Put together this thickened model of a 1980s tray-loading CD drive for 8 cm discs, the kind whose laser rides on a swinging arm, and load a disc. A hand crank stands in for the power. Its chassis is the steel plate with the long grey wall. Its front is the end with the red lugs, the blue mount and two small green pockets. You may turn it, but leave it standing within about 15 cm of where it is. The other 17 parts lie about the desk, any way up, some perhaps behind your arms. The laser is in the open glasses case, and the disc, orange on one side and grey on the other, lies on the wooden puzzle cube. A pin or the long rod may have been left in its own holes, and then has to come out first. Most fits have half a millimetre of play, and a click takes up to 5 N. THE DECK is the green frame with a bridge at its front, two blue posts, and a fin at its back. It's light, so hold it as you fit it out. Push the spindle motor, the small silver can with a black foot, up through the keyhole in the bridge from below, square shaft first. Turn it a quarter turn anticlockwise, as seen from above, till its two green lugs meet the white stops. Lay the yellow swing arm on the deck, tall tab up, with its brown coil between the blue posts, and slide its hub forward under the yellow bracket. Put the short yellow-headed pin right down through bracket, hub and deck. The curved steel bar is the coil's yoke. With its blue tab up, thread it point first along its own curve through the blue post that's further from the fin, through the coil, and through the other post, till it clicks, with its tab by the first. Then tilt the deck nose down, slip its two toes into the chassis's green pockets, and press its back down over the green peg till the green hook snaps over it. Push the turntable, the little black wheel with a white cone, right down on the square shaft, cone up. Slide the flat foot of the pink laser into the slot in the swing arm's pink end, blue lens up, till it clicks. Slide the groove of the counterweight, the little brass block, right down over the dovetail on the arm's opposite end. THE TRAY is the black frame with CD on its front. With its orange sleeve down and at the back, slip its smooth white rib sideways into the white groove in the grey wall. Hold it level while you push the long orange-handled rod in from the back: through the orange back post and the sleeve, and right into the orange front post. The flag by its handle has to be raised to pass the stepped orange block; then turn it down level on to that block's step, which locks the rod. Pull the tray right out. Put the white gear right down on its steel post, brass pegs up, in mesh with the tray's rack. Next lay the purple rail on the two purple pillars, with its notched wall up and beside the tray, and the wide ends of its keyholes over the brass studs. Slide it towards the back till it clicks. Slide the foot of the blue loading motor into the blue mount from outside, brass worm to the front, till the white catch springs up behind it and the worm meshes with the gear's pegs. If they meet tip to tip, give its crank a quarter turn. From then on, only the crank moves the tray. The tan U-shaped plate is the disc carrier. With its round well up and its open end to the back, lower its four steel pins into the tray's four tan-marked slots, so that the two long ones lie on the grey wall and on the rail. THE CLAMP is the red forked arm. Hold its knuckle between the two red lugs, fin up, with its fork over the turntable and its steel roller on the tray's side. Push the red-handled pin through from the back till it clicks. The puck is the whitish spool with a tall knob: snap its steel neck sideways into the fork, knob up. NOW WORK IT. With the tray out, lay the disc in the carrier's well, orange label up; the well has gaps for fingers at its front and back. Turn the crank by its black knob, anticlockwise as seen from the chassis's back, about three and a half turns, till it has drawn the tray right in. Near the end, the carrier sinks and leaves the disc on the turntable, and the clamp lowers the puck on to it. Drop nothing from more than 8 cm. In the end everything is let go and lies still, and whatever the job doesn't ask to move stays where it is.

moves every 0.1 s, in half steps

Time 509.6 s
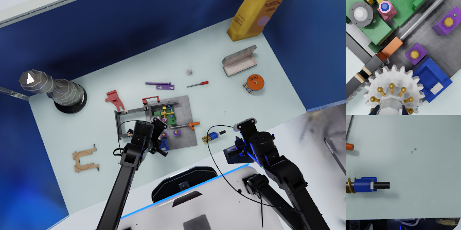C581 R564696261483588544593501536023 L480715260516596522582500442018

L499512497
L500510500
L501510503
L501514503
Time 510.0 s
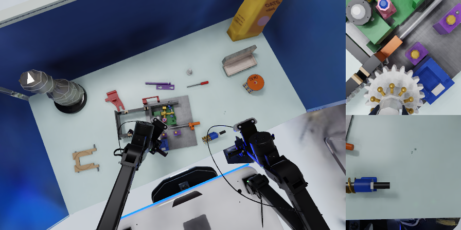C581 R564696261483588544593501536023 L480717259516596522582500442018

L500512500
L500512500
L500514500
L502512501
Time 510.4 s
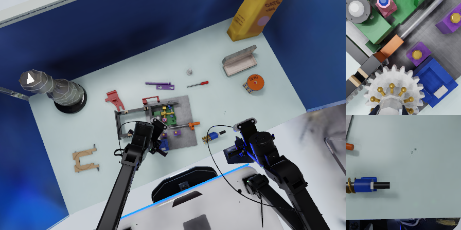C581 R564696261483588544593501536023 L479719260516596522582500443018

L502508501
L502504501
hold
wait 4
L500508500
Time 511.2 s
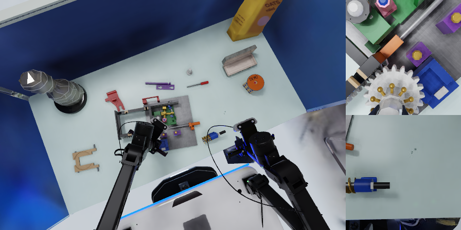C581 R564696261483588544593501536023 L479720260516596522582500443018

L500514500
L500516500
L500516500
L500516500
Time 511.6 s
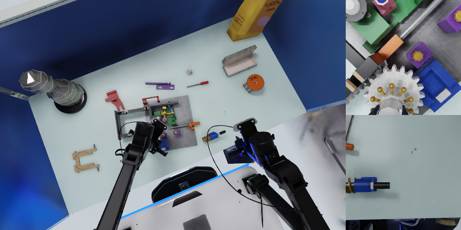C581 R564696261483588544593501536023 L479722260516596522582500442018

L500516500
L499518497497500501490
L498522495
L498520495
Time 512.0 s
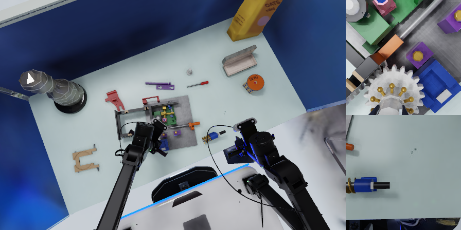C581 R564696261483588544593501536023 L479722260516596523582500442018

L498520495
L498520495
L500500500500500500490
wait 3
L500500500498490499490
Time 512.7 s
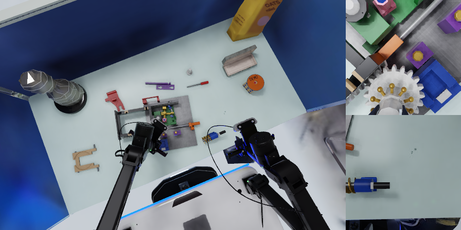C581 R564696261483588544593501536023 L479722260516596523582500442018

L500498500497482501490
L500502500497480501490
L500506500497484501490
L500510500498490499490
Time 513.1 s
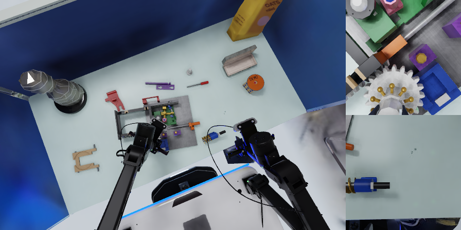C581 R564696261483588544593501536023 L479722260514596524586500449018

L500516500
L500518500
L500520496497498501490
L498524493495498502490
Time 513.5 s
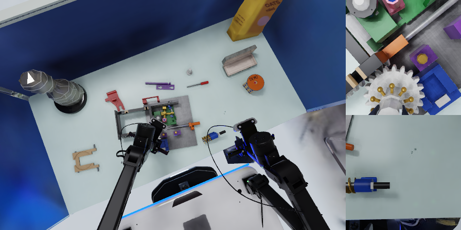C581 R564696261483588544593501536023 L479722260514596524587500451018

L498522495495498502490
L498510493
L498510493
L498510493
L498510493
L498510493
L498508493
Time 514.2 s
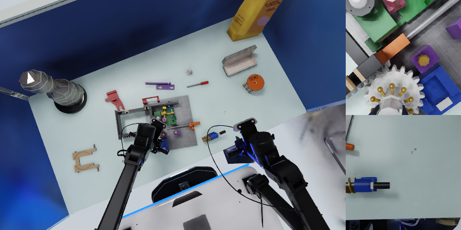C581 R564696261483588544593501536023 L479724260513596524587500451018

L498508493
L499504497497500501490
L500498500500500500490
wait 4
L500500500500500500514
L500500500500500500511
L500500500500500500509
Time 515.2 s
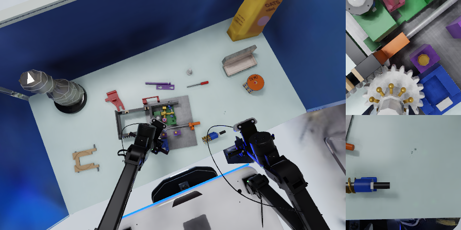C581 R564696261483588544593501536023 L479725259513596523587500451028

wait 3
L498490499
L497482497
L495462492
L493444491
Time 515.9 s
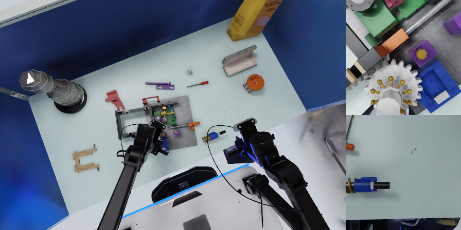C581 R564696261483588544593501536023 L479721258513597523587500451028

L492440488
L490446487
L493468491
L495486496
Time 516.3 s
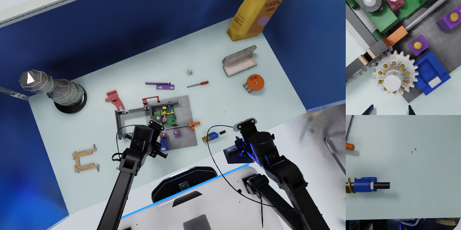C581 R564696261483588544593501536023 L478713257513596523588500452028

L498496499
L497496501
L497496501
L499496502
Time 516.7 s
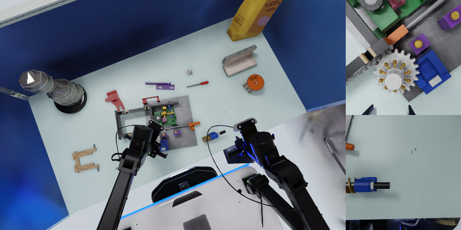C581 R564696261483588544593501536023 L478713256513596523588500452028

hold
hold
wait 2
R485508516502492501500 L485494483502492501500
R471516531503484503500 L469488469504482500500
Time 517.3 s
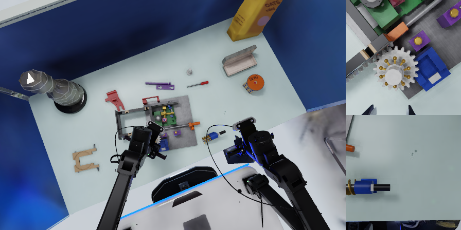C581 R562697263482588544593500538023 L477712254513596524588500453028

R454524546504476506500 L455482457506474500500
R448526551504472506500 L448484456508468501500
R448524551506472507500 L450486457508468501500
R446522550506472507500 L450486457508468501500
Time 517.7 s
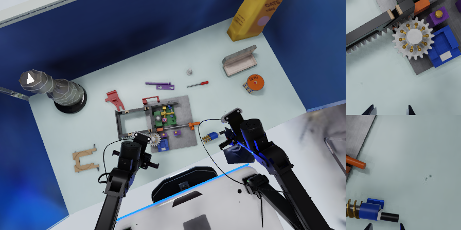C581 R554702272473587542586502551023 L468708245509595530595501469028

R445522552506470507500 L447486456506468500500
R446522550506470507500 L448486456506470500500
R446518550508470507500 L449488454506470500500
R445518554507470509500 L448488452506468500500
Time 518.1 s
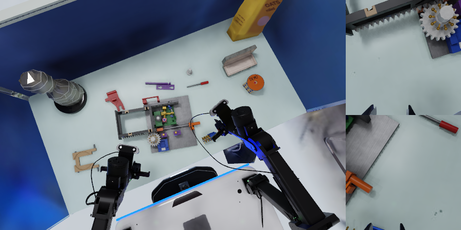C581 R544708281463585538576504565023 L458704236504593536599501487028

R446518550507472509500 L449488454506468500500
R446518550507472509500 L448488452506468502500
R444516551507470509500 L447488449506468502500
R446516550508470507500 L448490452504470501500
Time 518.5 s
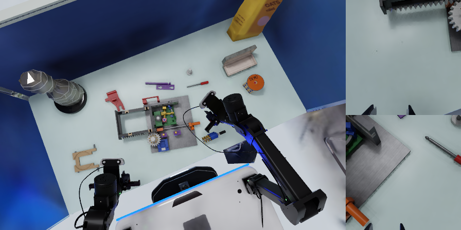C581 R535713291454582533564505577023 L449700227497591542600501505028

R447518548508470507500 L446490451504470501500
R446518550507470509500 L447490449504468501500
R447518548505472508500 L449490450504470501500
R448518546505470508500 L454492454502472501500
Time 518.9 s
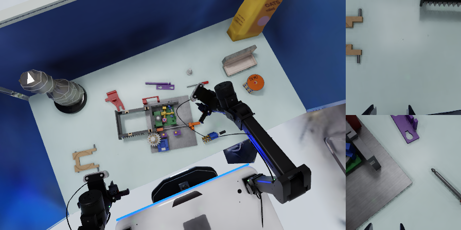C581 R526717301446580527550504587023 L440697217489589544597500523028

R445518547505470508500 L457494457502474501500
R448518544505470508500 L461494463502476501500
R448518544505470508500 L476500478500486500500
R448520544505470508500 L490504492498494499500
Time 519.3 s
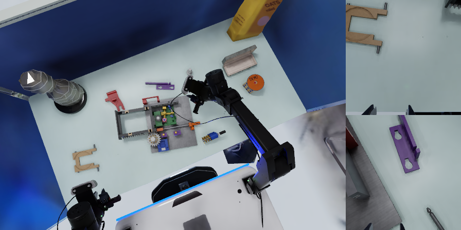C581 R516722311439577520534503594023 L434695212484588545594500535028

R451520539503472508500 L498508499
R451520539503470508500 L499508502
R452518535503472508500 L497506501
R459516529502474507500 L497506501
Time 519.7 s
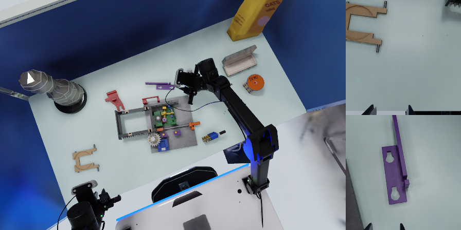C581 R508727320434574513519500598023 L434695211484588544594499535028

R469512520500480506500 L499504502
R473508513500482506500
R477506508498484506500
R481504505499486504500
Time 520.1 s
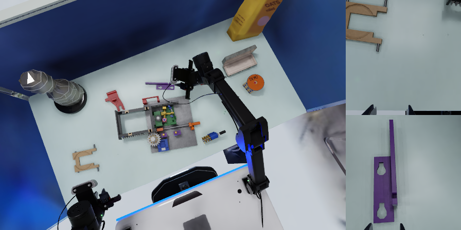C581 R503729325432573507510500599023 L434696211484588544594499535028

R484502502499490504500
R486500503499490504500
R485500500498490506500
R486502499498490506500
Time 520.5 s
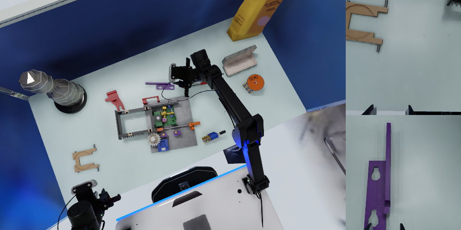C581 R502730327431572505507499600023 L434696212484588544594500535028

R487502501499492504500
R489498500499494504500
R491496495497494503500
R495496492497496503500
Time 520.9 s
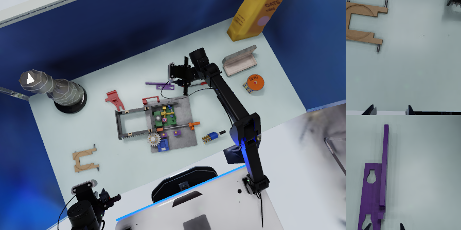C581 R500731328431572504504499600023 L434696212484588544594500535028

R495496490497496503500
R497496490497496503500
R497494492
R498494495
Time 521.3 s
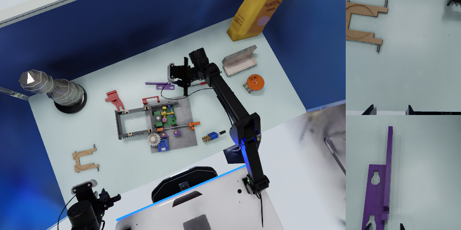C581 R500731327430572502503500600023 L434696212484588544594500535028

R499498497
hold
hold
hold
R490508498
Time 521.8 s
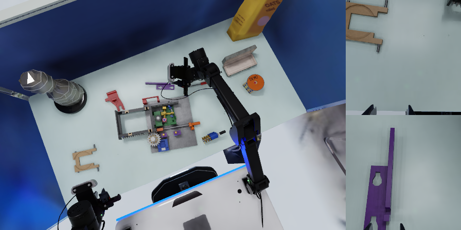C581 R500731327430571501502500600023 L434696212484588544594500535028

R481518499
R472526500502500501500
R471526502
R479522505
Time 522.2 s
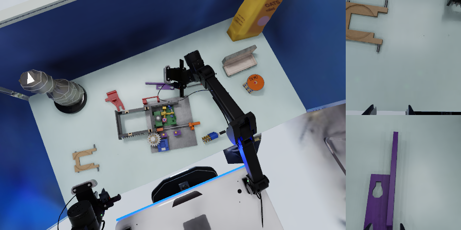C581 R495735326429571500500500600023 L434696212484588544594500535028

R485520505
R486516508503502499500
R488512508
R491512507
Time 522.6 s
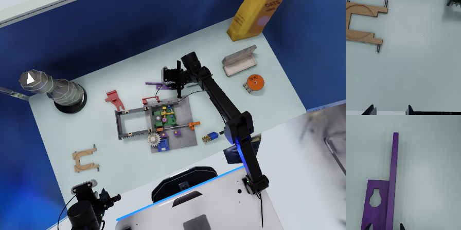C581 R492738326429570500500500600023 L434696212484588544594500535028

R491512507
R491512507
R491512507
R495508507
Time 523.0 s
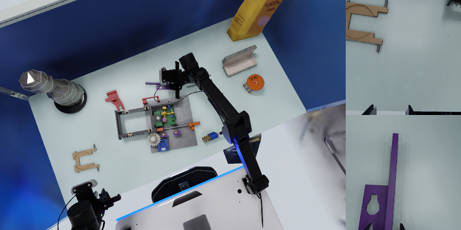C581 R490740326429570500500500600023 L434696212484588544594500535028

R498504506
R500502506
R502502507503504499477
R502502507503504499477
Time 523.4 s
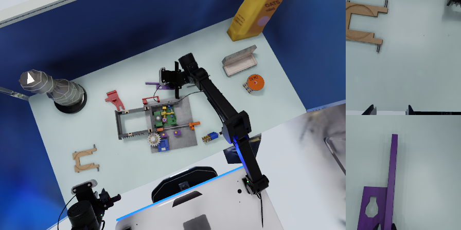C581 R490740326429570500500500600008 L434696212484588544594500535028

R502502505503504499490
R503500503501502498495
R503500503501502498495
R501500503501502498495
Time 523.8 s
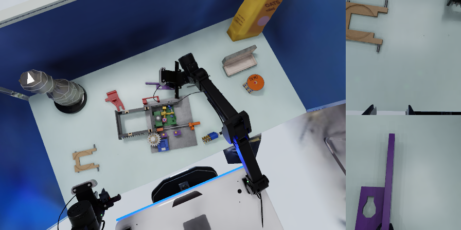C581 R490740327429571502501499600006 L434696212484588544594500535028

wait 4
R502486501
R502472501
R504448495
R504426489
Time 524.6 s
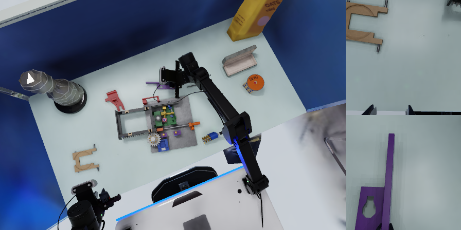C581 R491737326431572502503500600006 L434696212484588544594500535028

R511408477
R522406466
R533408453
R540410447
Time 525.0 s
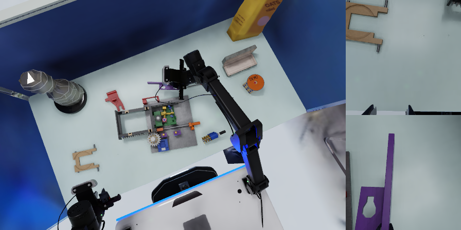C581 R496720320431572503503499600006 L434696212484588544594500535028

R534422436500494504495
R526436428500492504495
R507464421498490506495
R493484418498488506495
